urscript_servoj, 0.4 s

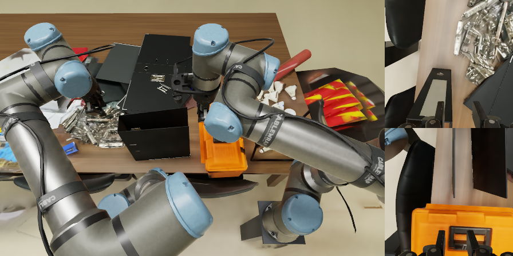R joints -25 -79 -98 -92 92 -31, 289 21 354, -1 6 -100, 100 10 0, 28. L joints -52 -65 -109 -100 85 298, 328 366 334, 1 -7 -100, 98 18 0, 35. Camera -108 41 993, 48 1 -88, 1 -100 -1
servoj([-0.4321, -1.3743, -1.7115, -1.6005, 1.6021, -0.5326]) # right
rq_move(174) # right
servoj([-0.9038, -1.1366, -1.9014, -1.7369, 1.4884, 5.1960]) # left
rq_move(152) # left

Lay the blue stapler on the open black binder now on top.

servoj([-0.5503, -1.2301, -1.7520, -1.7069, 1.6065, -0.6489]) # right
rq_move(175) # right
servoj([-0.6356, -1.2212, -1.9380, -1.6090, 1.5274, 5.3677]) # left
rq_move(114) # left
